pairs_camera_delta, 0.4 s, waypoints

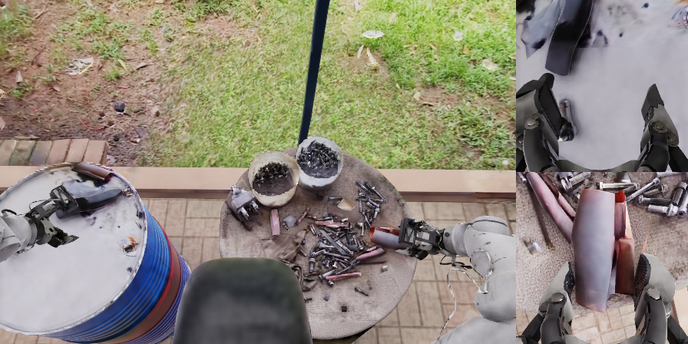R 415 198 1122, -59 14 80, 26 -90 35, 64. L -538 150 1069, 14 3 99, 68 73 -12, 85. Camera 1136, -1 -46 -89

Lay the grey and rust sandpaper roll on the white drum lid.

R: position x=-1 y=-18 z=-29 rotation rx=+0.6 ry=-0.1 rz=+0.0 grip=-41 | L: position x=+149 y=+16 z=-22 rotation rx=+5.6 ry=+23.7 rz=-3.7 grip=+1
